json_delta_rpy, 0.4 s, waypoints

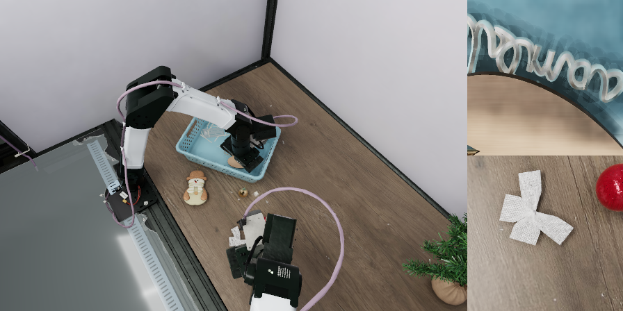R 169 -104 133, 14 42 -90, 95 -30 0, 94. L 337 175 20, 9 4 -99, 16 -99 -3, 93. Camera 29 -214 832, 31 44 -84, 82 -57 0

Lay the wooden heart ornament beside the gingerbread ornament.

{"right": {"position": {"x": -11.0, "y": -10.4, "z": 14.9}, "rotation": {"roll": 5.2, "pitch": -0.1, "yaw": 6.2}}, "left": {"position": {"x": -2.6, "y": 2.2, "z": -5.6}, "rotation": {"roll": -1.4, "pitch": 0.5, "yaw": 0.9}, "grip": 1.00}}
